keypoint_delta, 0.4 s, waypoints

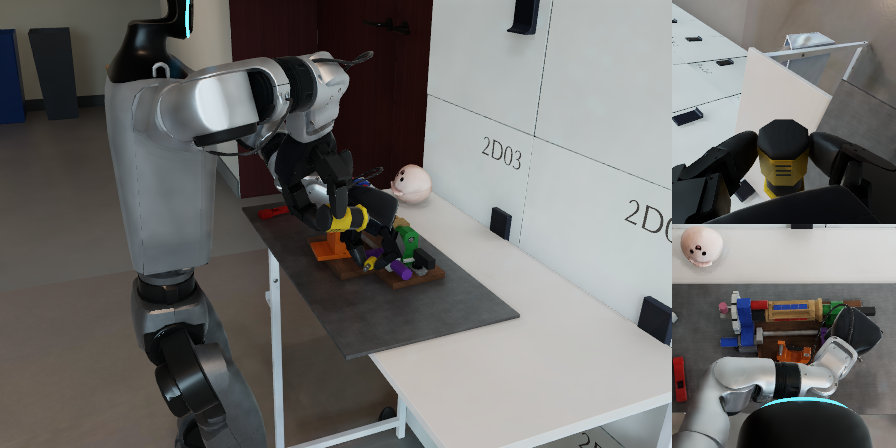R -5 318 747, 44 77 -46, -52 63 57, 32, tips -16 65 128, -17 106 125, -50 44 59. L 60 467 909, -1 100 4, 89 3 -46, 15, tips 7 73 121, 9 95 127, 46 41 54. Camera 514, 0 40 92, 100 -1 0

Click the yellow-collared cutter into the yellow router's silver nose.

R500500500483520518517479481i500500500m500500500 L502427530439496541471486534i500500500m500500500
